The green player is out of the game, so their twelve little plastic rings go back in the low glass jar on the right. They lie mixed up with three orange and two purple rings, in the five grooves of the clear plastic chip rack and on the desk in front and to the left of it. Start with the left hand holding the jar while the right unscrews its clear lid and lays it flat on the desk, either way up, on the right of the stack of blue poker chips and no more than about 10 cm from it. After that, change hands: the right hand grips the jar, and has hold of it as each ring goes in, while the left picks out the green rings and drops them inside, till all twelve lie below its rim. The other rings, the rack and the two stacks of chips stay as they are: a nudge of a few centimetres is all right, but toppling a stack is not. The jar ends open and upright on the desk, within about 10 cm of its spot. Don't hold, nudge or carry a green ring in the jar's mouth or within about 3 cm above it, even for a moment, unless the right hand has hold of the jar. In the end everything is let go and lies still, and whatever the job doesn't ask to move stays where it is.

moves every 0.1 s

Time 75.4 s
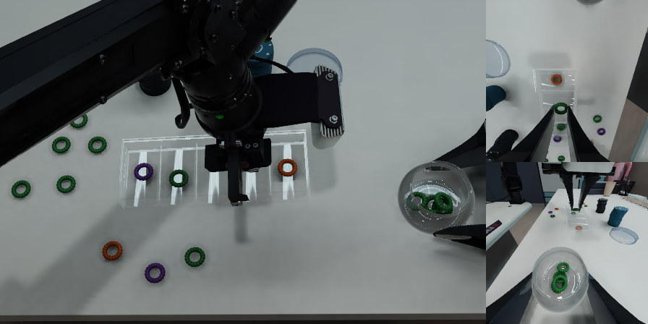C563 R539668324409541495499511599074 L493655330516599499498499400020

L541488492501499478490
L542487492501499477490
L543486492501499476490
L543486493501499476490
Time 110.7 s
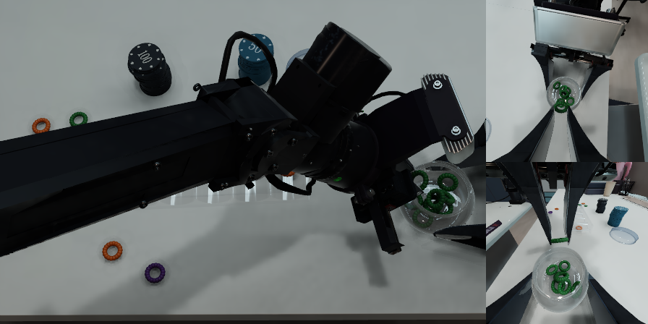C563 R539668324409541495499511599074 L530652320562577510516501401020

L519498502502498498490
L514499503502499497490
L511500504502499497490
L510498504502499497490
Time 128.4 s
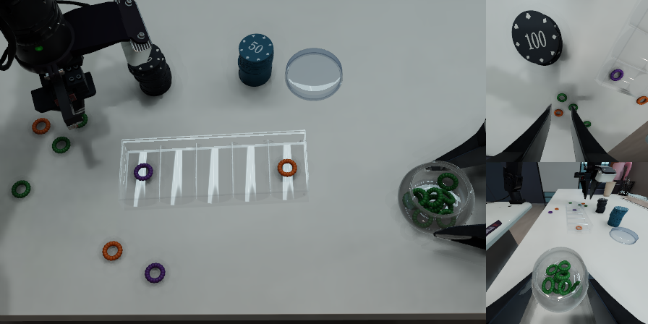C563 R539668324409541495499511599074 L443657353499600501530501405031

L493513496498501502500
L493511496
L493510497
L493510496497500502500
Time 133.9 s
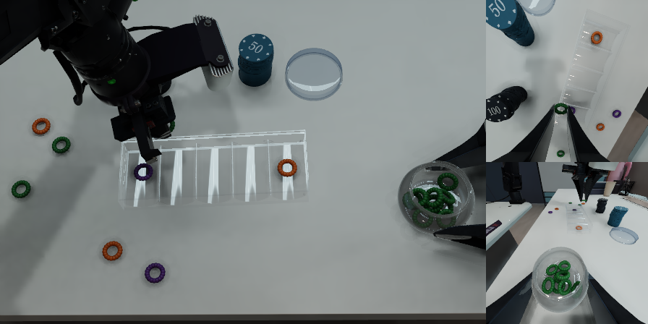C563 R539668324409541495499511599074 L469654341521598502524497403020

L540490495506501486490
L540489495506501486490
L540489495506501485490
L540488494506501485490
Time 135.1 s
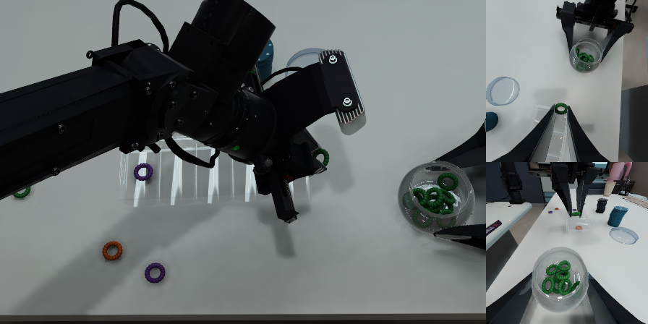C563 R539668324409541495499511599074 L508652328559580510517500401020

L541486494504500491490
L540489493503500493490
L539489494503499496490
L539488497503498496490
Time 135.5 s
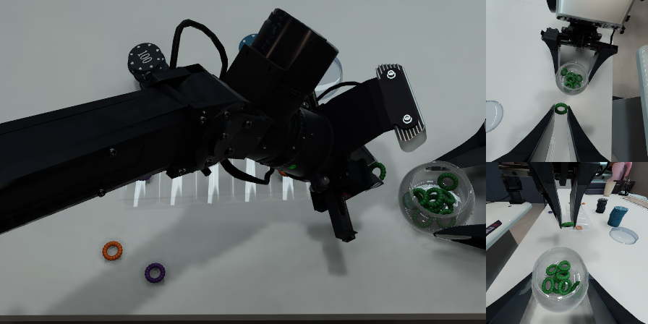C563 R539668324409541495499511599074 L520652323562578509515500401020

L537490497503498497490
L532493498503498497490
L526493500503498497490
L520496502503498497490
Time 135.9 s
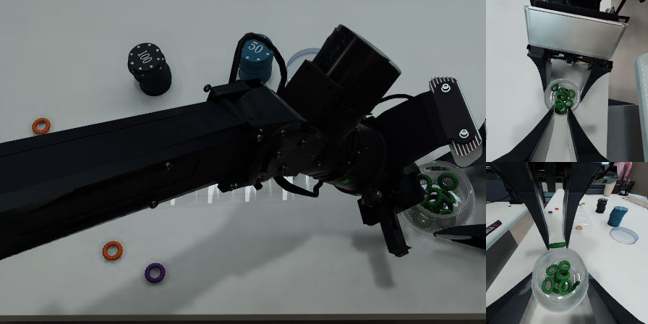C563 R539668324409541495499511599074 L531653320562578509515500401020

L515498504503498497490
L512499504503498497490
L511497505503498497490
L511496504503498497490
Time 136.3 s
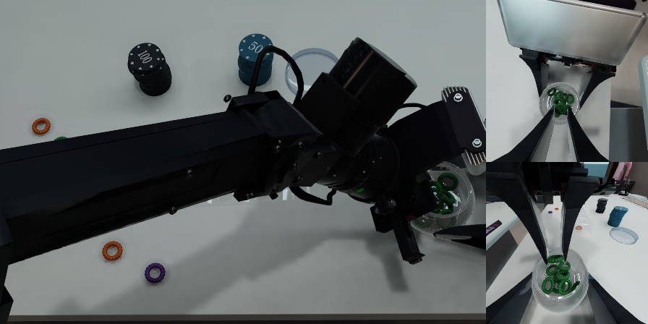C563 R539668324409541495499511599074 L534656319562578510516500401020

L510497504502498497490
L511496504503499497490
L509494504503499497490
L507495503502499497514
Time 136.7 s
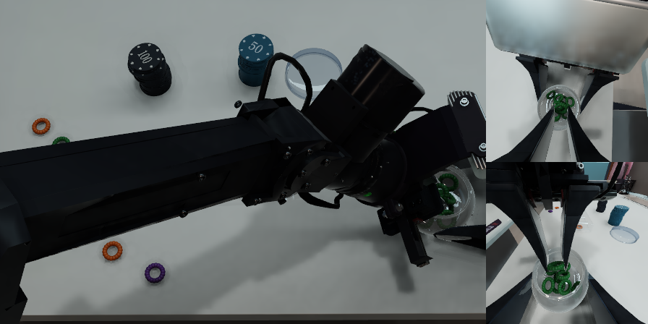C563 R539669324409542495499511599074 L536657319562577511516501401020

L505495503502499497507
L505495503502499497505
L503496502
L503495502
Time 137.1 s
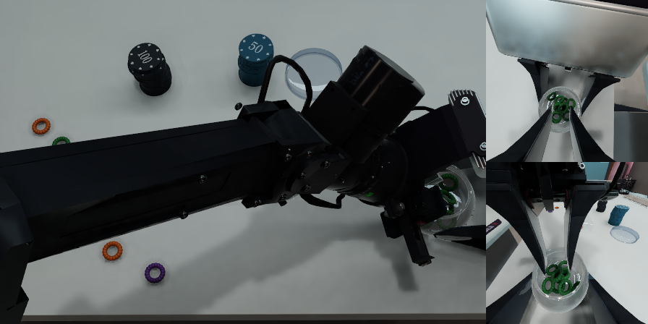C563 R539669324409542495499511599074 L536657320563576512517502401027

L503495502
L503495502
L503495502
L503495502
L502496501
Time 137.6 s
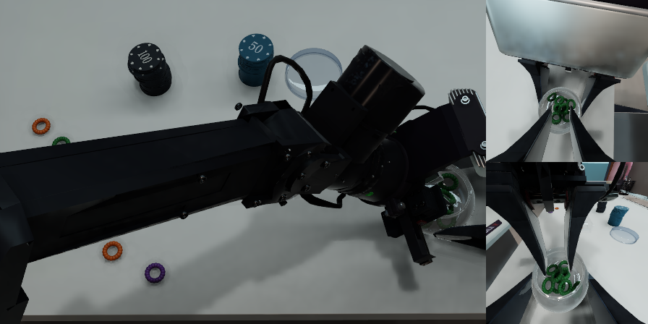C563 R539669324409541495499511599074 L536657320564576512517502402027

L502497501
L501497501
L501498501
L501498501
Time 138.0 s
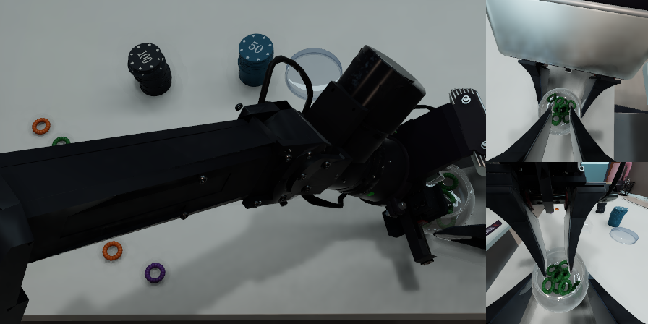C563 R539668324409540495499511599074 L537657320564576513517502402027

L501498501
hold
hold
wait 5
L491491502
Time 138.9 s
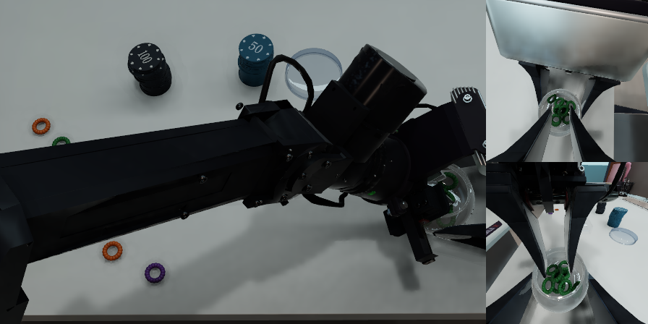C563 R539668324409540495499511599074 L537656320564576513517502402027

L482483504
L471483506
L466489506
L463499505498502502500
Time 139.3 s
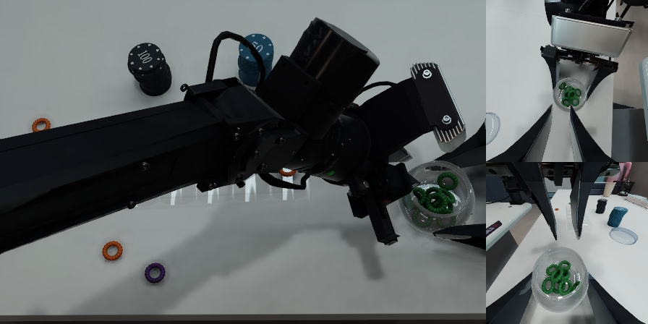C563 R539668324409540495499511599074 L526651323564576515520502402027

L463502505498502503500
L464503503498502505500
L463503504498502507500
L463504504498502508500
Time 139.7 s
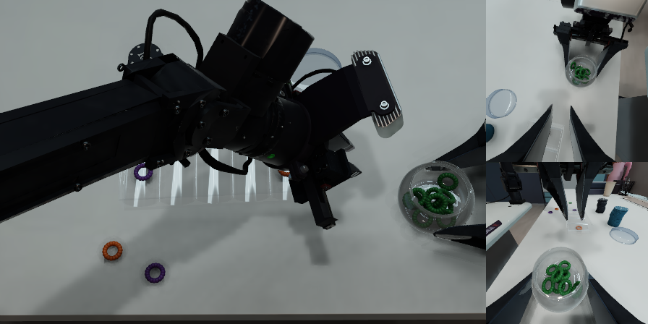C563 R539668324409541495499511599074 L514651326560579514520502402027

L462504503497502508500
L462504503497502509500
L462504503496502510500
L462503504497501510504
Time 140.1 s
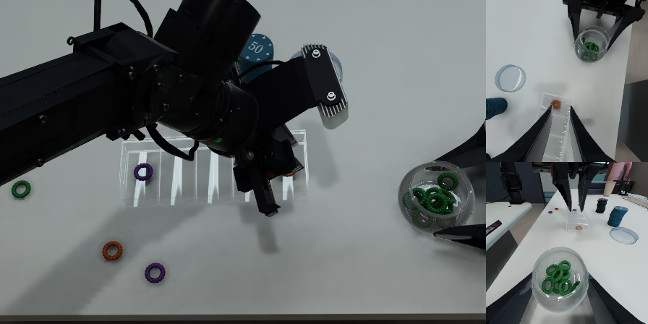C563 R539668324409541495499511599074 L499652330549586511520501402028

L462503505497501511500
L461503506497501512500
L461504506497501512500
L460506504496501512500
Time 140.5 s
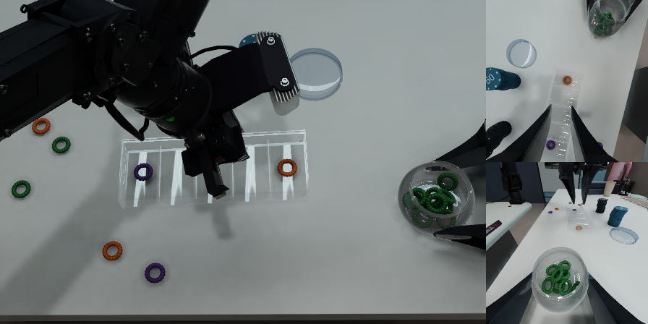C563 R539668324409541495499511599074 L488651333539592510520502402030

L460507504496501512500
L461506504496501512500
L461506504496501512500
L461507503496501512500
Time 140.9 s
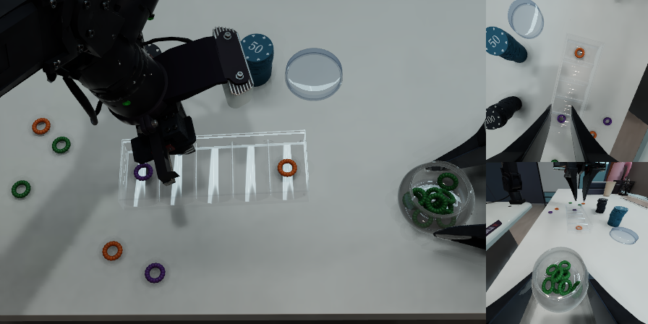C563 R539668324409541495499511599074 L472652336524597507521502402030

L460506504496500512500
L460506504496500512500
L460505504495501511500
L461506503495501511500
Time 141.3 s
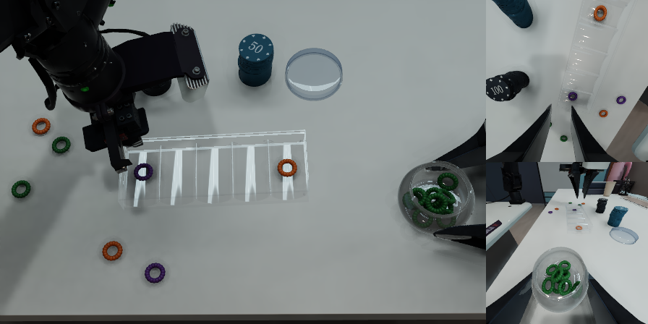C563 R539668324409541495499511599074 L459653340511599504522502402030

L461506503495501510500
L461505503496501509500
L462505503496501508500
L475504500496501506500
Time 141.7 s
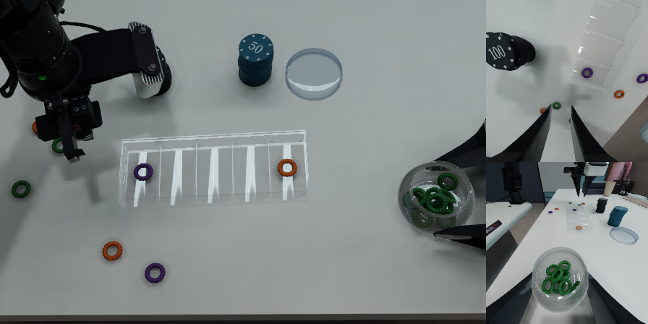C563 R539668324409541495499511599074 L446654343500600502522502403030

L479507499497501504500
L481509499497502502500
L480510500497502502500
L485509499497501502500
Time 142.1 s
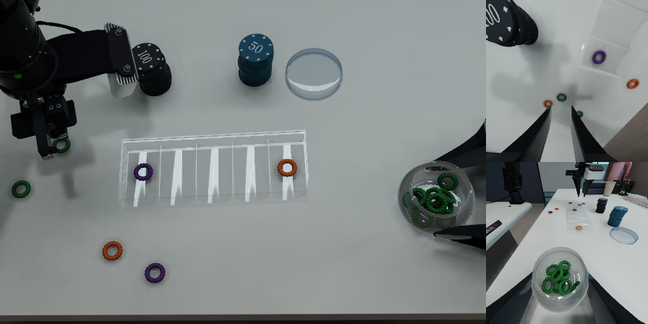C563 R539668324409541495499511599074 L439655344498600501522502402030

L491511498
L496513497
L496514496
L496513496
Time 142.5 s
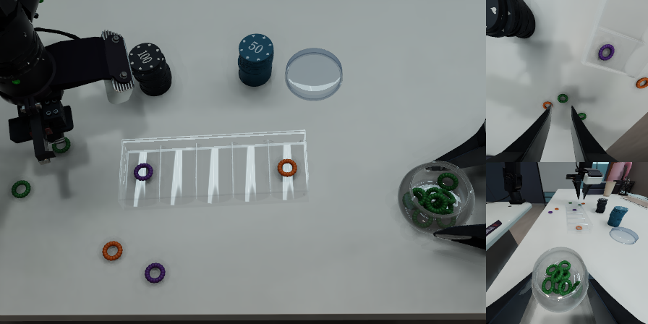C563 R539668324409541495499511599074 L438659345497600501521501402030

L496512497
L496512497
L496511496
L497510496
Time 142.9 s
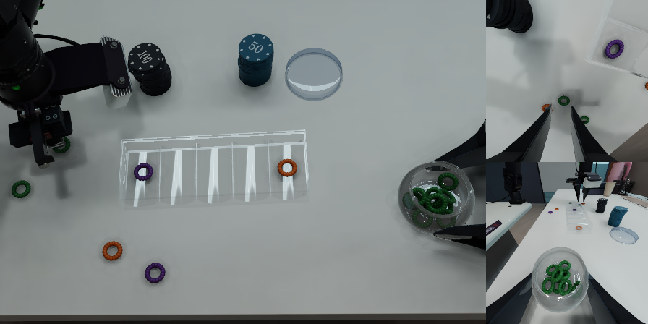C563 R539668324409541495499511599074 L437661345497600501521502402030

L498507496
L499505495
L499504495
L499504495
L499504495
L499504495
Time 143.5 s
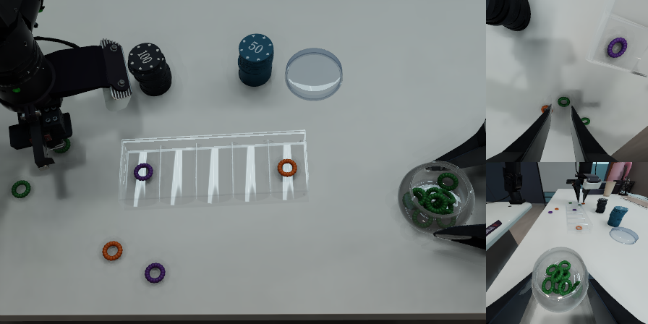C563 R539668324409541495499511599074 L437662345497600501521501402030

L499503496
L500502497
L500501497
L500501498
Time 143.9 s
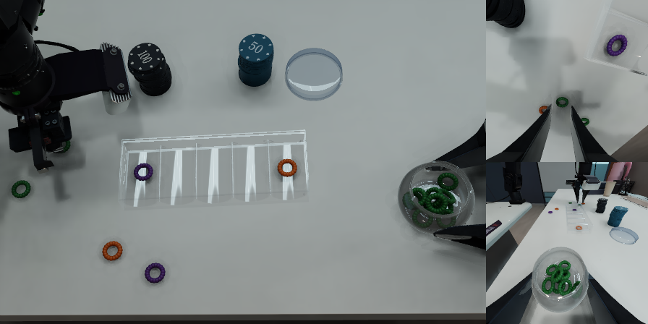C563 R539668324409541495499511599074 L436663344497600499521500402030

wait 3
L501503500
L501506500
L500508500
L500508501
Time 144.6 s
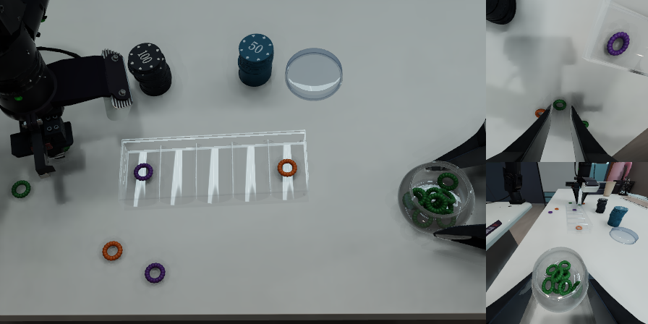C563 R539668324409541495499511599074 L436665343497600498521499402030

L501506502
L501505502
L500504502
L500503501
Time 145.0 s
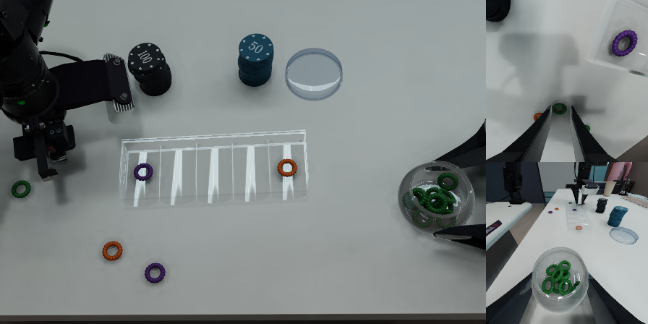C563 R539668324409541495499511599074 L436667344497600498521499402030

L501502501
L501501501501500499470
L500501501501500499470
L500501499500500499481
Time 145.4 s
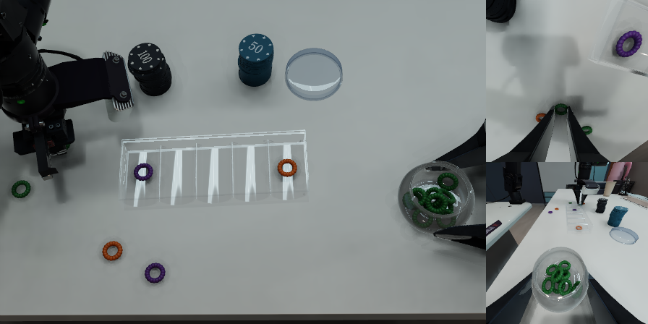C563 R539668324409541495499511599074 L436667344497600500521500402020

L501501499500500500481
L501501499500500500481
hold
hold
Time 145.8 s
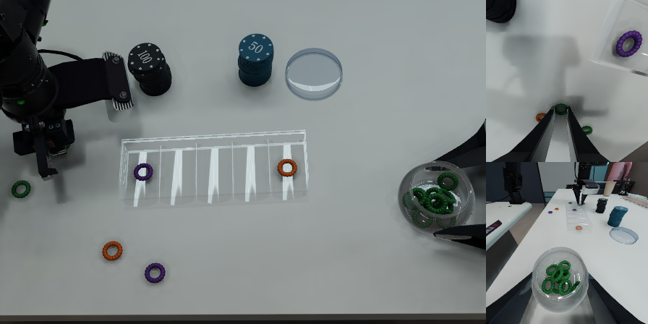C563 R539668324409541495499511599074 L436667344497600500521501402020

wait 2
L500489499
L500478499
L504467499
L509461502
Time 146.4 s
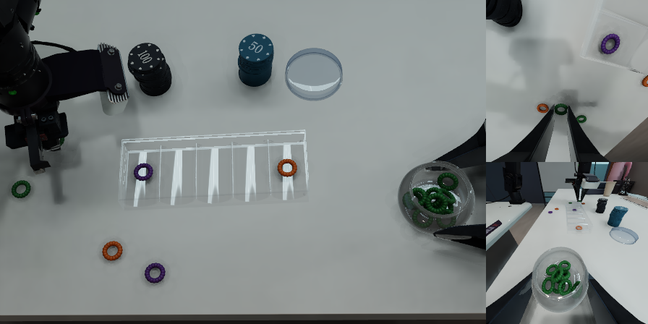C563 R539668324409541495499511599074 L436662343497600498521499402020

L520470498502500498490
L530480494501500496490
L536488493502500493490
L538490495504499491490
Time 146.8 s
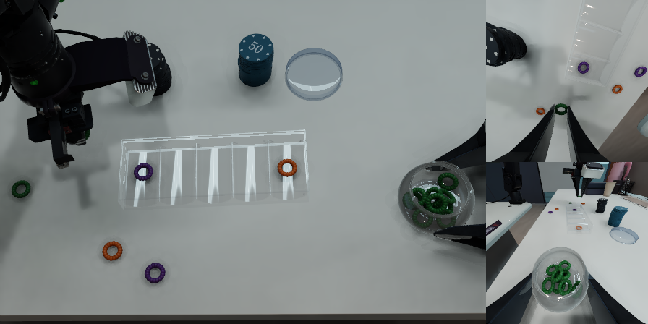C563 R539668324409541495499511599074 L447654340503600498519498402020

L538492496504499490490
L538493497504499490490
L538493496505499489490
L539492496505499488490
